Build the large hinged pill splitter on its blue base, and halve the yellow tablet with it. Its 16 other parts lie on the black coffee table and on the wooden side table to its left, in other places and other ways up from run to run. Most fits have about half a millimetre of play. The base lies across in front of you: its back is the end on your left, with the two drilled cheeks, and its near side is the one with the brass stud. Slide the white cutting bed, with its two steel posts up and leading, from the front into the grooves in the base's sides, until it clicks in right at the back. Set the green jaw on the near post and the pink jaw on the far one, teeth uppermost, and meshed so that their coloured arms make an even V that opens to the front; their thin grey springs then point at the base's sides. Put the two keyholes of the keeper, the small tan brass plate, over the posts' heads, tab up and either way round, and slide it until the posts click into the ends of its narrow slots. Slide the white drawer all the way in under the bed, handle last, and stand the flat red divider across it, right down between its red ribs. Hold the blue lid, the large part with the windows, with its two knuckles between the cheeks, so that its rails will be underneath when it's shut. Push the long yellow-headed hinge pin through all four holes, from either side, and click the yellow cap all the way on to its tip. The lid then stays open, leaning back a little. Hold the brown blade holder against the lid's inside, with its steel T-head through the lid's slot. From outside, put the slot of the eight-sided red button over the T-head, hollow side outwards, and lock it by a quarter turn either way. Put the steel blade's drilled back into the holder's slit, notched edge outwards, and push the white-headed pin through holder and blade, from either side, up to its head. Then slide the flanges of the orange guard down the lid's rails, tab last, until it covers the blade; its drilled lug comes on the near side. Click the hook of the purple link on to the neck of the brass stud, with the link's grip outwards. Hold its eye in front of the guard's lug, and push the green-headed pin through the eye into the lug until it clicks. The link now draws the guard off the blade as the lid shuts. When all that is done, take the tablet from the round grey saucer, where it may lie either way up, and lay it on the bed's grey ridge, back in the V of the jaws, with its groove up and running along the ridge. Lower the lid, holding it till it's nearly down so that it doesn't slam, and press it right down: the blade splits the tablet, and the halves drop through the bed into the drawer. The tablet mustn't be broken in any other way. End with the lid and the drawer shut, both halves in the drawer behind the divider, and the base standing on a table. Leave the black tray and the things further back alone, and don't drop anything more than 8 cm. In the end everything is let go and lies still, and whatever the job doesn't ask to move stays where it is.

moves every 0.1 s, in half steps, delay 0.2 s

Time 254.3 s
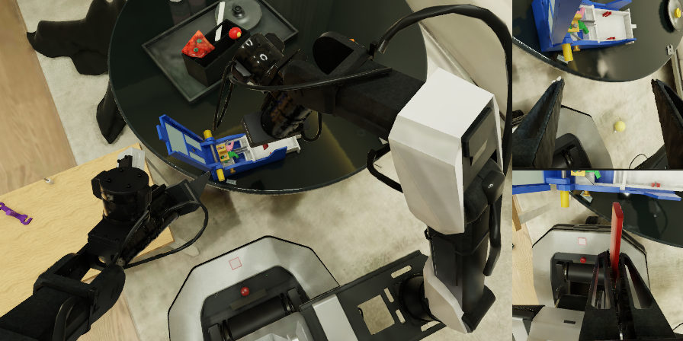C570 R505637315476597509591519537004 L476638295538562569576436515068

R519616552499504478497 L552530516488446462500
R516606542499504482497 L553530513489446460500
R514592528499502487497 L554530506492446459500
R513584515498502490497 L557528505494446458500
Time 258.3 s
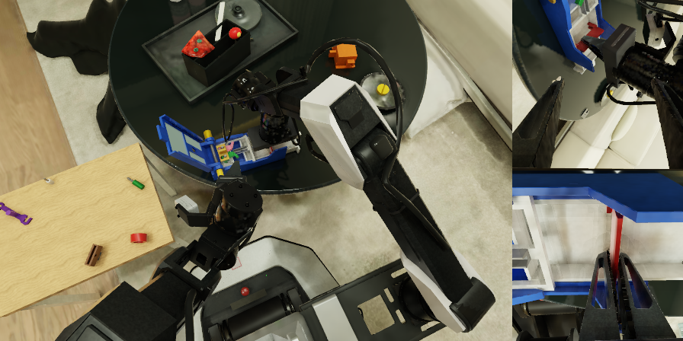C570 R511679330498600502595501532004 L495648300513558581493419559068

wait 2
R500506500498502499509
R500510500497502497500
R503516499
R503518497
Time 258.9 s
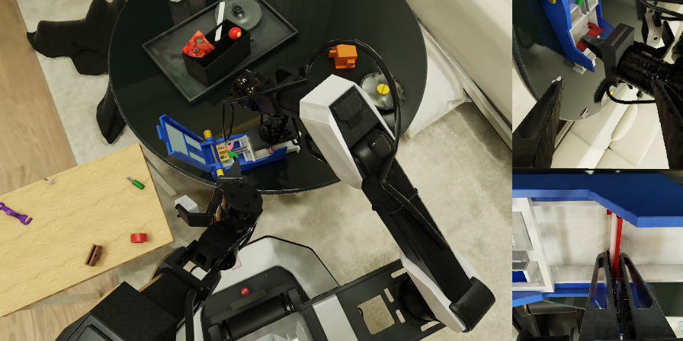C570 R511680330499600501595501532004 L495648300513558581493419559068

R504514495
R504508495
R502504495
R502502496
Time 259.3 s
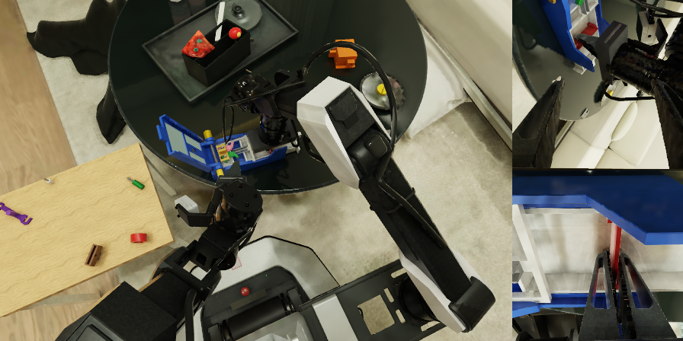C570 R511682330499600500595501532004 L495648300513558581493419559068

R503504497
R503504497
R502504496
R502502496
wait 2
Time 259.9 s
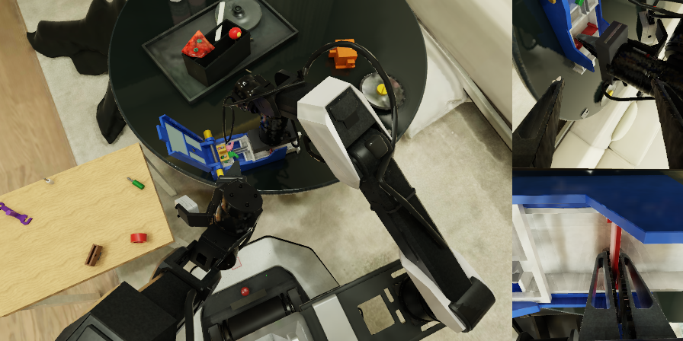C570 R511682330499600500595501532004 L495648300513558581493419559068

R498504499500500500514
R496504498501500498508
R497476501
R498452504502500501500
R495438507
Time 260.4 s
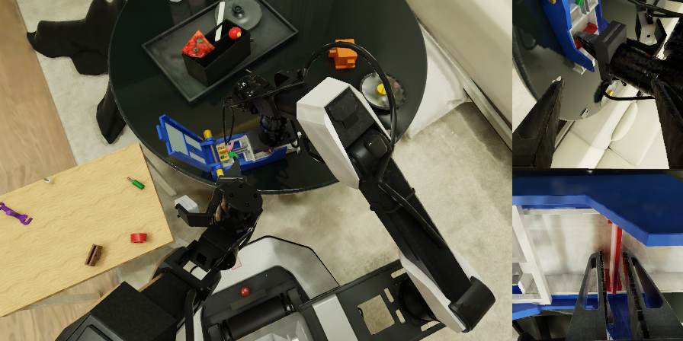C570 R511682329500600500595500531013 L495648300513558581493419559068

R494434508
R495454507
R493478506
R497490503
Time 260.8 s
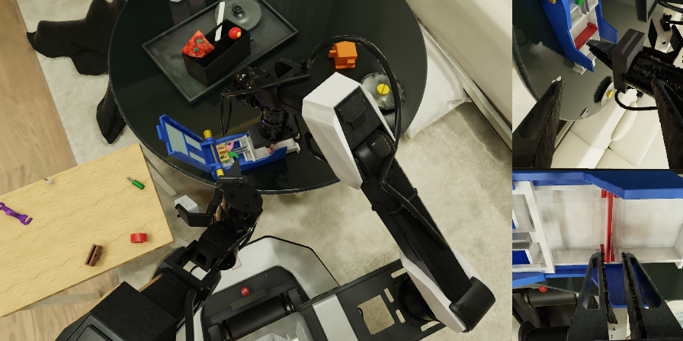C570 R511673330500600500595500531012 L495648300513558581493419559068

R497494503
R497494503
R498494504
R499496502
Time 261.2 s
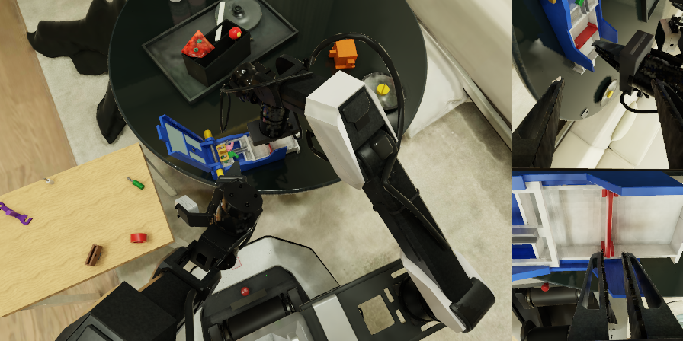C570 R511672330500600501595500531012 L495648300513558581493419559068

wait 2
R523492517495496507495 L476482500499502506500
R548486534488494512495 L451464502499502513500
R589490557480494530495 L411438502499504522500
R612498569476490549495 L390416501500508529500
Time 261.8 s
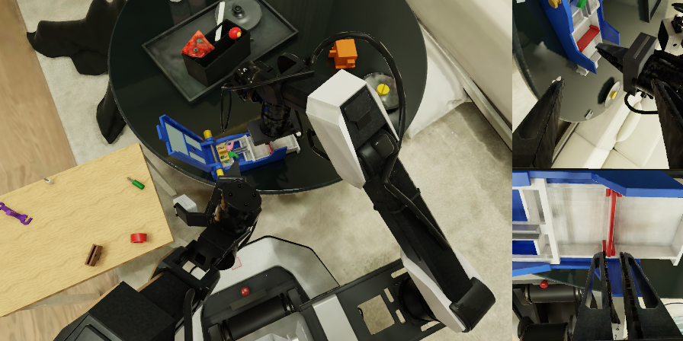C570 R512672331497600497594504535007 L493648300511559580498420560068

R604514566482492560500 L373418494499508532500
R578526561489492569500 L372428487499508532500
R535554531492490568500 L369444475495510535500
R506576511490492566500 L369452470493510536500
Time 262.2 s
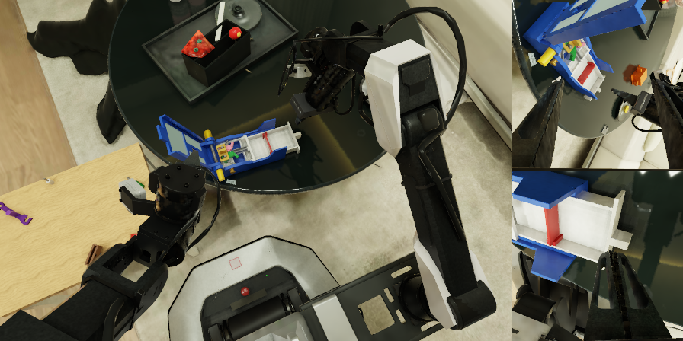C570 R529670343460590483580543542000 L472634300504562579520423560068

R483560490491494540509 L366462462490510537500
R474542484492498514500 L366472458489512539500
R477514488 L367490450486514537500
R486498496 L369500446484516537500
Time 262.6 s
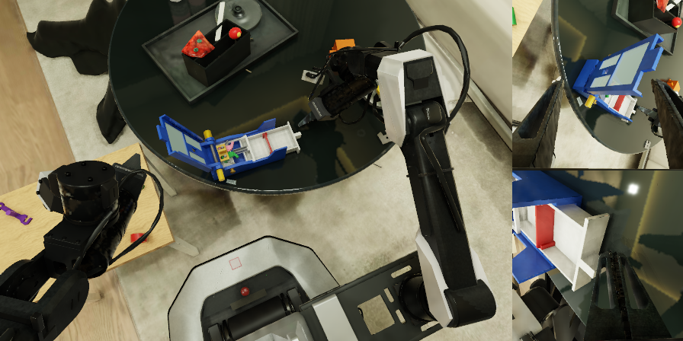C570 R530681345431569476556571543000 L446627294493566575548436561068

R496498498 L370518442479516537500
L372528443479516537500
L380548440476516533500
L383560437474518528500
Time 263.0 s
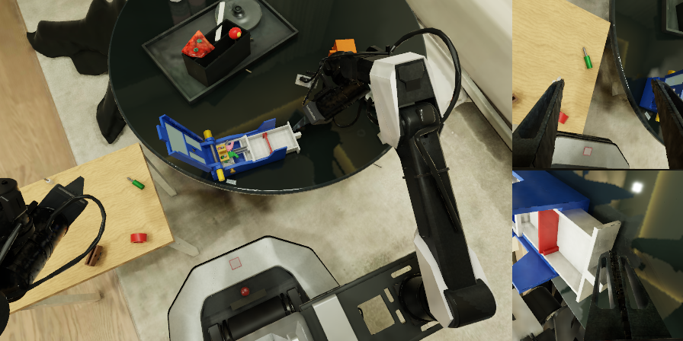C570 R527682344431568475555572543000 L421628284484572568572462558068

L392572437473518525500
L394580438474516524500
L424576449478512514500
L447564461486508507500
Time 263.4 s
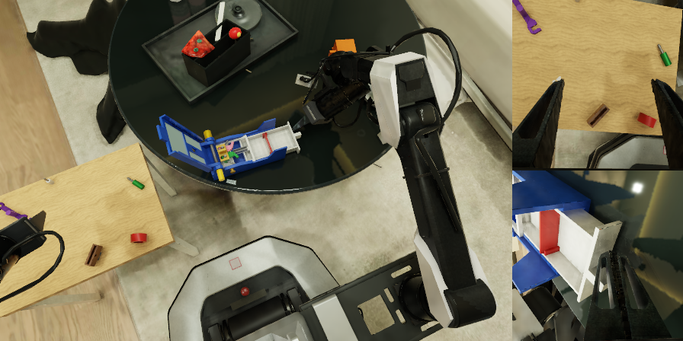C570 R527681344431568475555572543000 L399639273477578558587490548068

L476534481492506503500
L491514490
hold
hold
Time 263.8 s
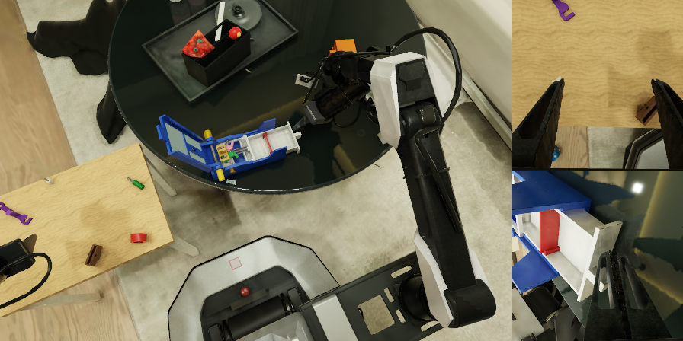C570 R527681344431568475555572543000 L389650267475582552590499544068

hold
R497496503
R493492506504500500500
R491490509
R495492507
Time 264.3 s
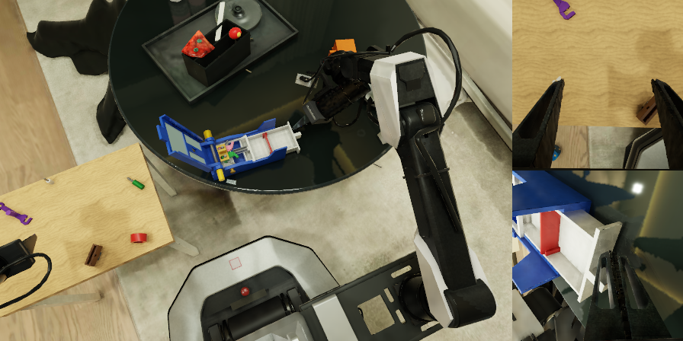C570 R527681344431568475555572543000 L389650267475582552590499544068

R491498500
R487502494
R484502491
R486500492
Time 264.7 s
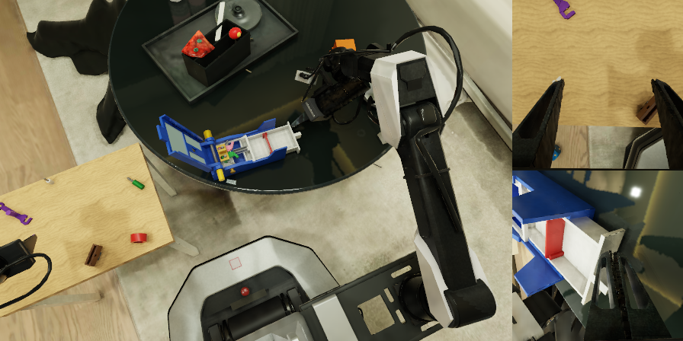C570 R526680345430568477555571544000 L389650266475582552590499544068

R486500492
R485500494
R484500493
R487500494
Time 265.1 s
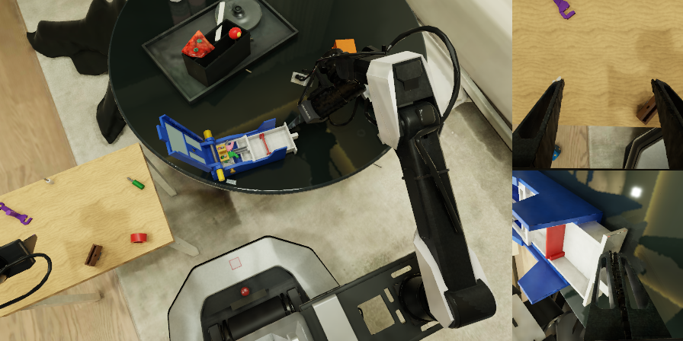C570 R523680344430568477555571544000 L389650266475582552590499544068

R487500494
R487500494
R485500494
R487500494
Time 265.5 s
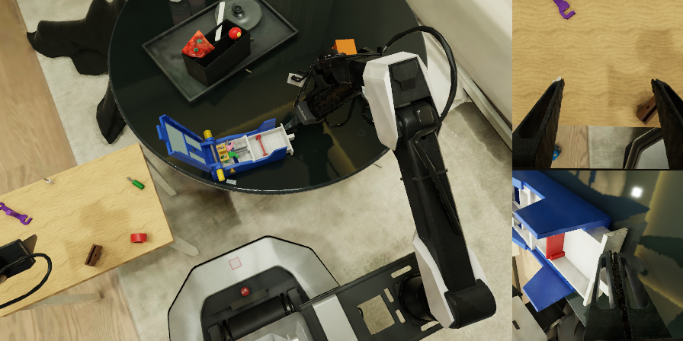C570 R521680343430568477555571544000 L389650266475582552590499544068

R487500494
R487502494
R484502493
R487502494
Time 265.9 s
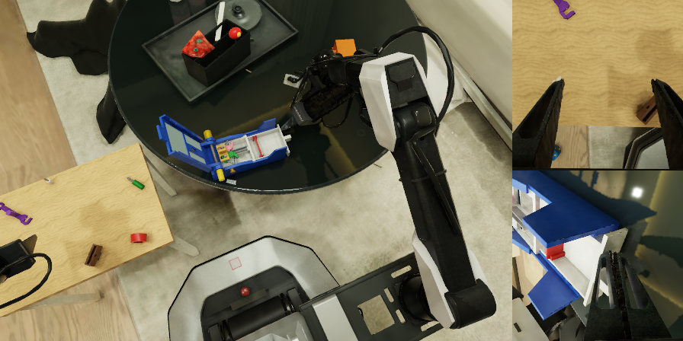C570 R519680342430568477555571544000 L389650266475582552590499544068

R493500495
hold
hold
hold
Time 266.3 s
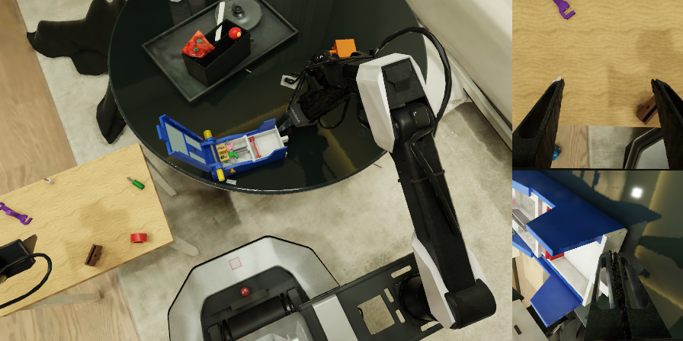C570 R517680342431568477555571544000 L389650266475582552590499544068

R513498506501500498500 L516518489506516501464
R527494514505500498500 L529538478513532501464
R544468515526508481500 L550568452517550501478
R557444510543516462500 L565584441523566502500
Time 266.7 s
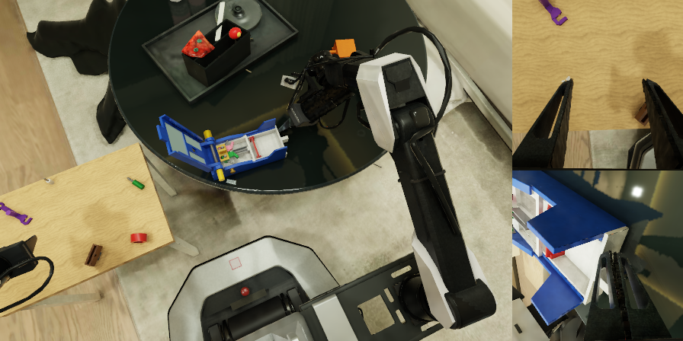C570 R518680342431568477555571545000 L392651267480579558594499535045

R564398493555522459500 L572600431521566498500
R569380487564526460500 L569604432519564497500
R583378467564534465500 L545578467510538498500
R590382455564538469500 L521554498500510496500
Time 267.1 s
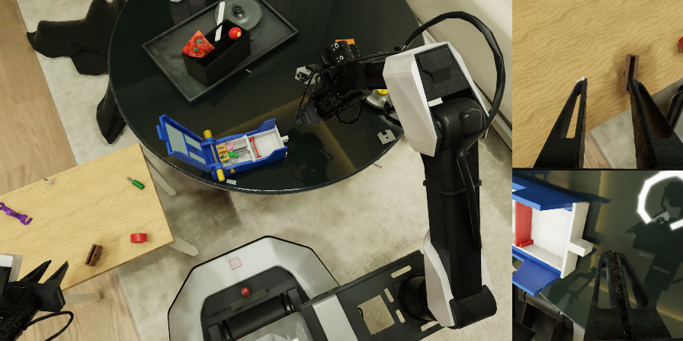C570 R530671343451587507576538552000 L405665258511566575599501485033

R577408451550530481500 L508518512
R556430457537520490500 L504506506
R532466477518512495500
R512488488
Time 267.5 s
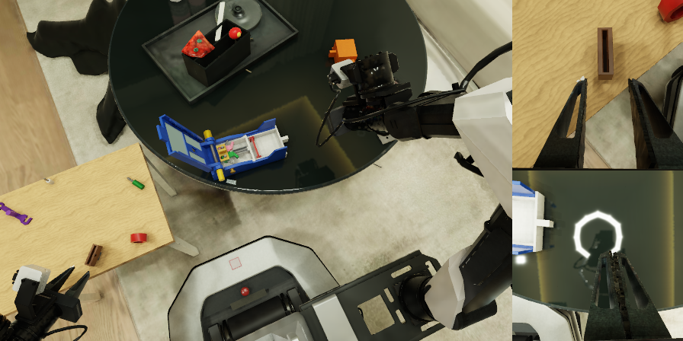C570 R546651337475583550591503540000 L409674256520564575597500474033

hold
hold
hold
hold
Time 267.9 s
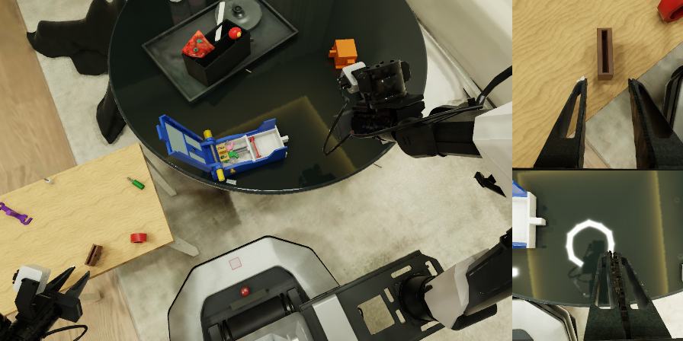C570 R549649335478581555593500537000 L409674256520564575597500474033

hold
hold
L500502504491490491531
L502504510480480485531
L508504517470466480519
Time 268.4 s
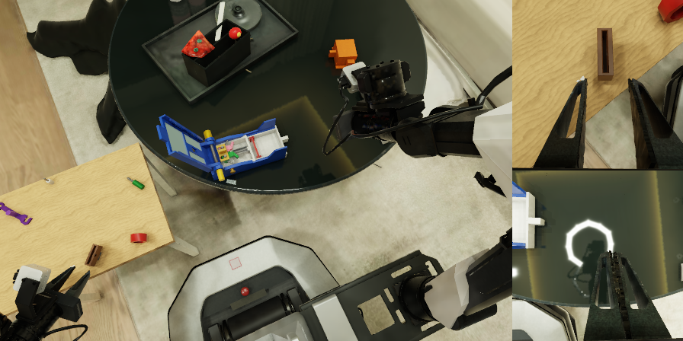C570 R549649335478581555593500537000 L409675256520565574597497476039

L509504524462454477500
L515500524461450478500
L516496523462446483500
L520492520466444492500
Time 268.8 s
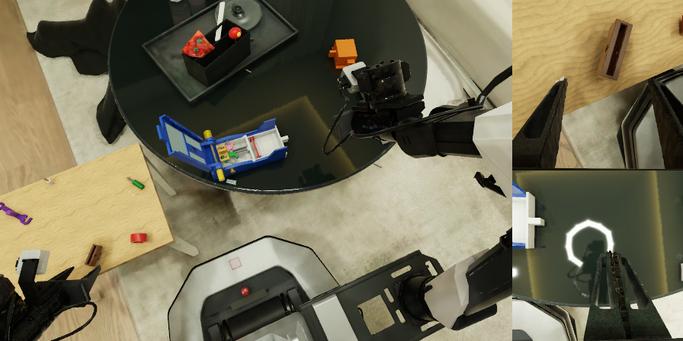C570 R549649335478581555593500537000 L410678258510582557596477517063

L520488520469442497500
L524484515473440501500
L521480516477438507500
L526480516484438517500
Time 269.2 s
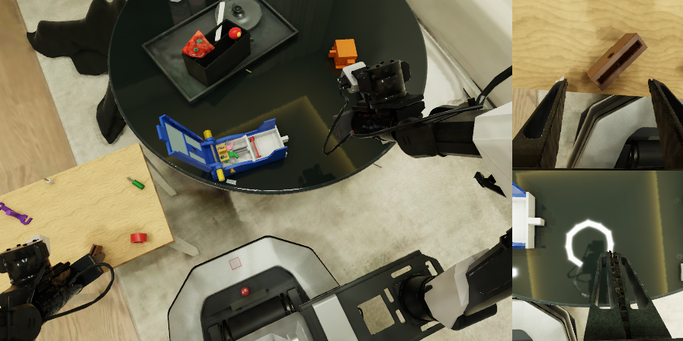C570 R549649335478581555593500537000 L413678260494593537579482559063

L528480517489438524500
L531486518498444530500
L529494519501448533500
L514510513500472520500
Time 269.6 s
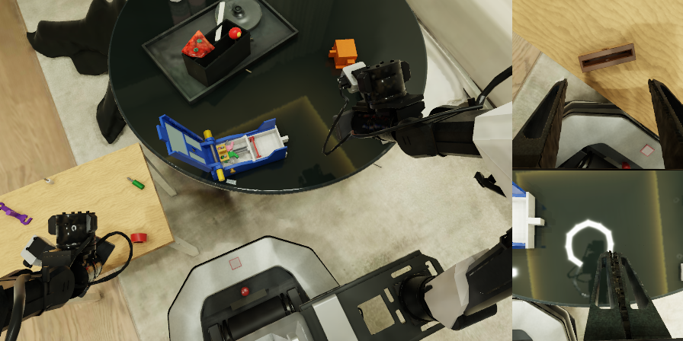C570 R549649335478581555593500537000 L416674262466592519541496591063

L497524507499494506500
L486518498
L491508496
L497502497
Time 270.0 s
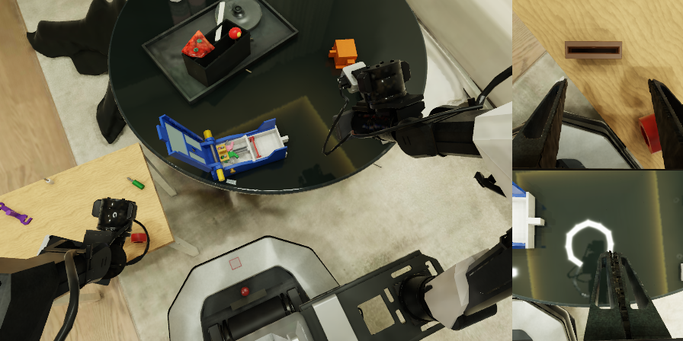C570 R549649335478581555593500537000 L418675265453587513524498597063

hold
hold
L497500497
hold
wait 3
